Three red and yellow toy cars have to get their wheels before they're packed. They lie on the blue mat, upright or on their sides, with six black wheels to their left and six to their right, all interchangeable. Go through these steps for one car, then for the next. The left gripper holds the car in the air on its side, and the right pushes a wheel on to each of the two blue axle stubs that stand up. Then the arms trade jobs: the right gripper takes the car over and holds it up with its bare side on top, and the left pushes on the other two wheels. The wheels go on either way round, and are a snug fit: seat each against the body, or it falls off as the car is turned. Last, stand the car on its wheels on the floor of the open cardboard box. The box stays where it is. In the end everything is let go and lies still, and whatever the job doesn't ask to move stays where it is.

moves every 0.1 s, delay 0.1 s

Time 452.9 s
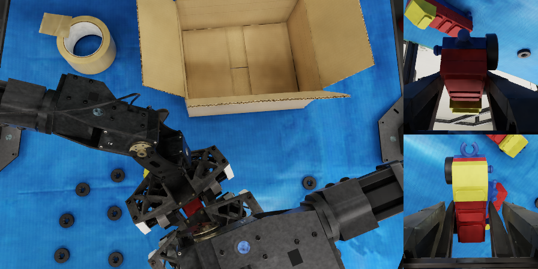C578 R499628242497600504417500445049 L498633246529585457584499555031

R503491502 L501502499
R503492502 L501502498
R503492502 L501503498
R503493502
R503492502
R502493501
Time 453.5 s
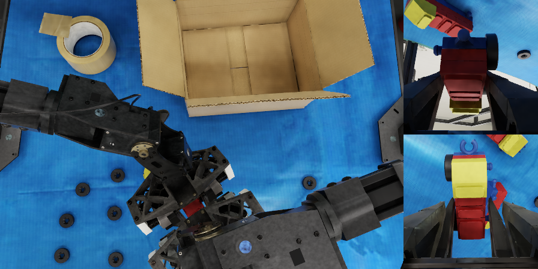C578 R499627242496600504417499445049 L498634246529585456583500555031

R502497501
R502498501
R502499500
R501498501
R501498501
hold
R501499501
R501498501
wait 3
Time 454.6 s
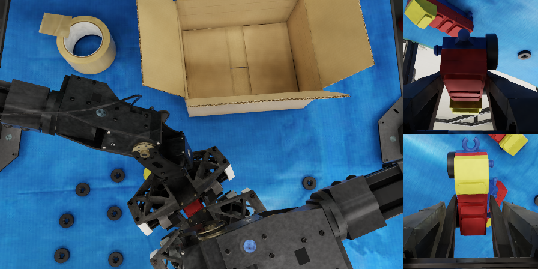C578 R499627242496600505417499445049 L498634246528585456583501556031

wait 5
R500504499501500500500
R500508497502499500500
R501519497503499500500
R501527497504499500500
R500528496504499500500
R500526497503500500500
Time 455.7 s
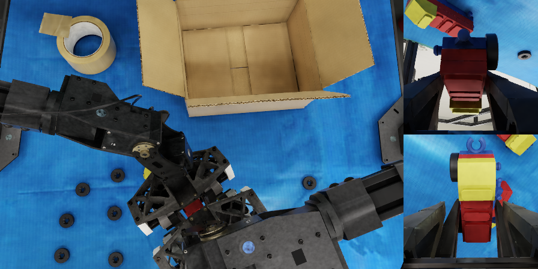C578 R499631243495600508417500444049 L498634246528585456583501556031

R500523497
R500519497502499499500
R500515497
R500511498
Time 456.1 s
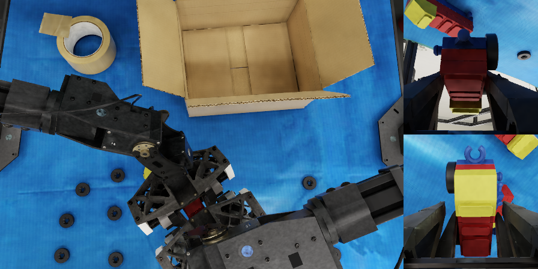C578 R499635243494599510417500444049 L498634246528585456583501556031

R501510497
R500509497
R500509497
R501510497
R500509498
R500509497
R499508498
R501509496
R501509497
R501509498
R500508497
R500508497
R500508498
R500508497
R500510497
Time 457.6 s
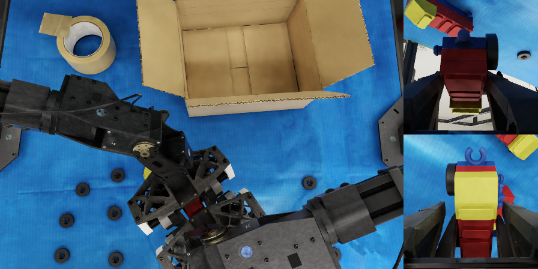C578 R499636243494599510417501444049 L498634246528585456583501556031

R501506496
R500502497
R500502497
R500503498
R500503498
R500502498
R500502498
R500502498
R500502498
R500502499
R500502498
R500502499501500499470
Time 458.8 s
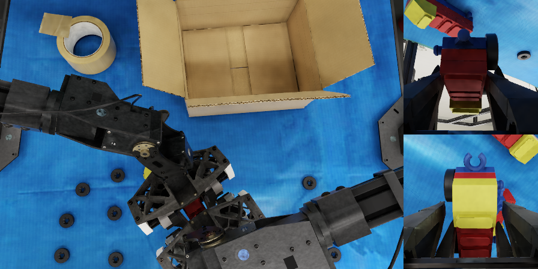C578 R500638243495599511417502444049 L498634246528585456583501556031

R500502499500500500470
R499501498500500500483
R500501500500500500490
R500500499500500500490
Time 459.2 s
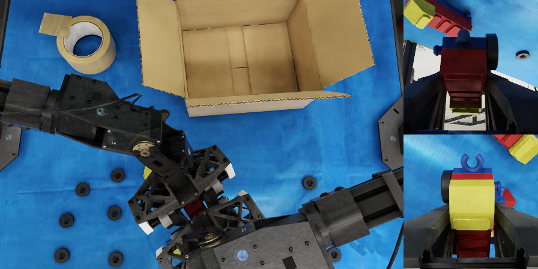C578 R499638243495599511417502444031 L498634246529585456583501556031

R500500498500500500490
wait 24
L500500501500501500514
L500499501500500500513
L499500500500500500509
R499498503
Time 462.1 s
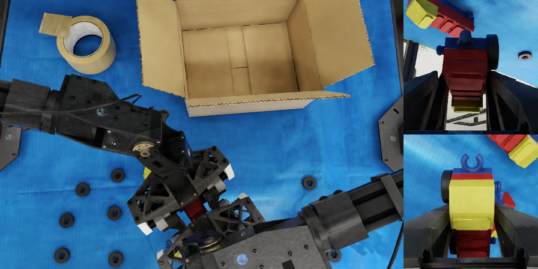C578 R500639242496599511418503443031 L498634246528585456583502556042

R499498505
R498498503
R499498502
R498498503
R498498503 L498494502
R499498502 L498488504
R498498503 L494474510
R499499503 L492461515
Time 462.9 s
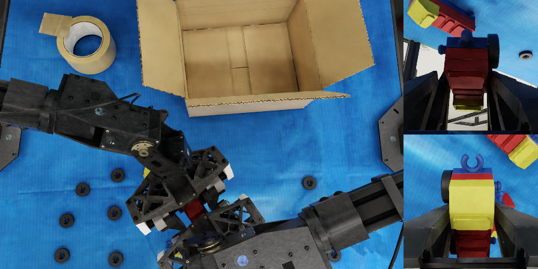C578 R500639242496599511418503443031 L497633246527585456584502555042

R499498503 L474459516
R499497502 L457466514
R498497503497501505490 L440483509506508499500
R498499502495501509490 L431500504512517499500
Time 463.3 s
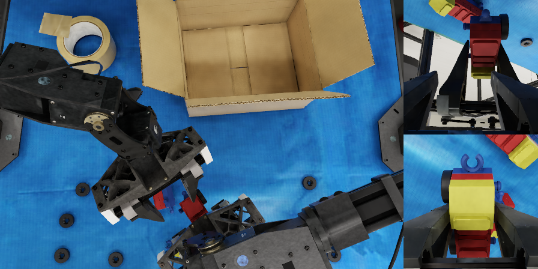C578 R500639242495599511418503443031 L487620250528585456584500554042

R497495500488501519490 L436516500519527498500
R497492499483502527490 L443528495522533497500
R497492499479504534490 L454540492523536499500
R497493498477505537490 L463547492523537500500
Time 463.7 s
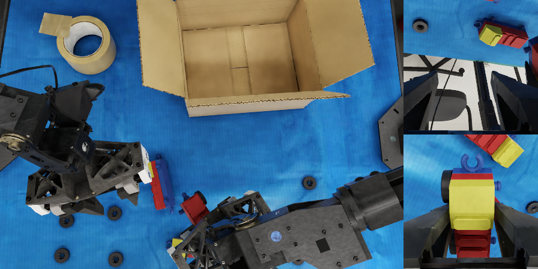C578 R500640241474596497420476445031 L466625250520592467596488523042

R498494498476506539490 L471555493522538502500
R497492499476507540490 L476559494522539504500
R498492500476507540490 L483558497519536505500
R499493500476507540490 L487556500517534506500
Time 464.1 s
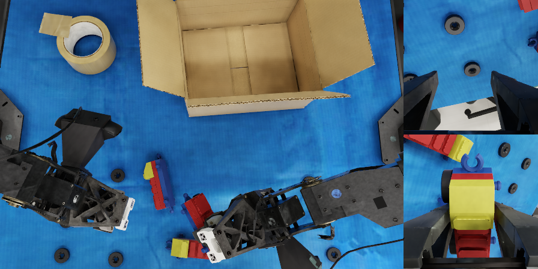C578 R499638239433570476439430463031 L456641246508598485596488474042

R499492502478508539490 L491550503513527506500
R500494502480508536490 L493547503510520506500
R503499500484506529490 L494536504507512504500
R504499498488505525490 L495527503504507503500
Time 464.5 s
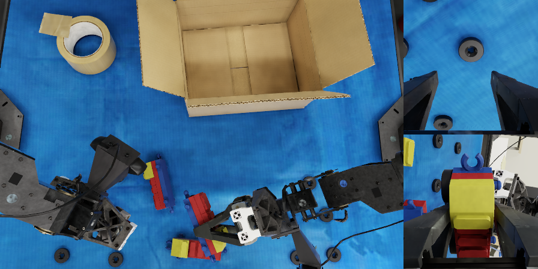C578 R498635240408526471477403489031 L454657246501600497584497446042

R503501499492503517490 L496517503503503502500
R503501499494502512490 L496511503502502502500
R502502500497501506490 L495507504502502502500
R503504501498501502490 L496506502
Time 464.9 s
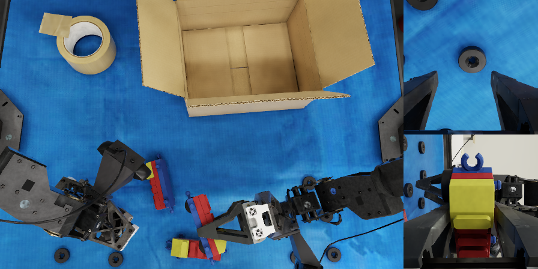C578 R498634240404503473497400498031 L454661246501600498582499443042

R503505501 L496505503
R503504499 L496506504502501502500
R503504500 L496505503
R503504500 L495506503502501502500
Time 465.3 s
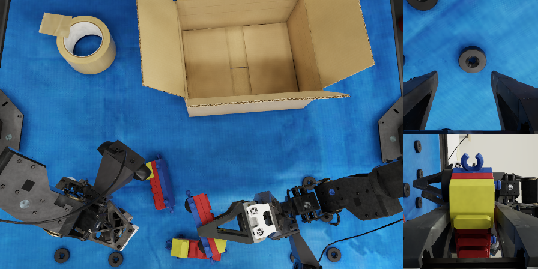C578 R498634240403502474499400499031 L454661246501600498582499443042

R502504500 L495506503502501502500
R502504500 L496506502
R503504499 L496505503
R503503500 L496506503
R503503499 L496506503
R503503499 L495507503
R502503500 L496506503
R503503500 L496505503
R502503501 L496506503
R503504500 L496505503
R502503500 L496505503
R502504500 L496505502
R503504500 L496505503
R503504500 L496505502
R502503500 L496506503
R503506500 L496505502
R503504500 L496506502
R503503500 L496505502
R503504500 L495506503
R503504500 L498508502
R501503500 L500510502
R501502500 L503511503
R501502500 L504509502
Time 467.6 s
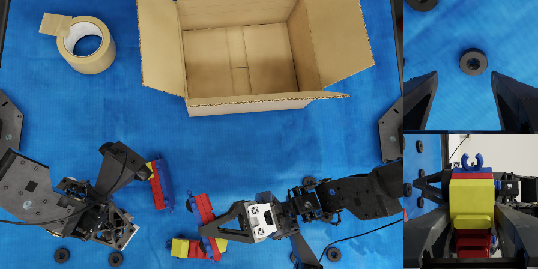C578 R498634240403502474499400499031 L454662246500600499582500443042

L503510502
R501502499 L504510501
L504510502
L501510503
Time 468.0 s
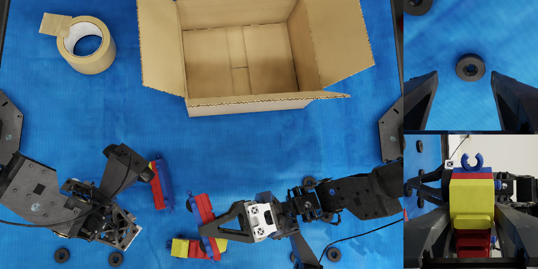C578 R498634240403502474498400499031 L454665246499600499582500443042

L499510505
L498509505
L495510506
L494511506502500503500
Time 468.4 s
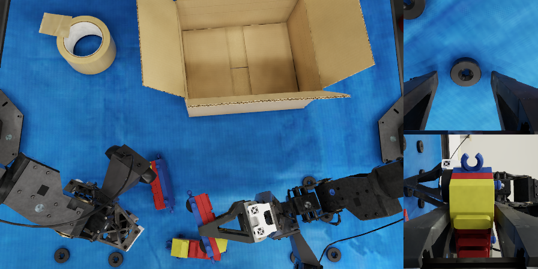C578 R498634240403502474498400499031 L455666245501600498582499443042

L494512506502500503500
L496512506502501502500
R501501501 L496511505
L500500500500500500500
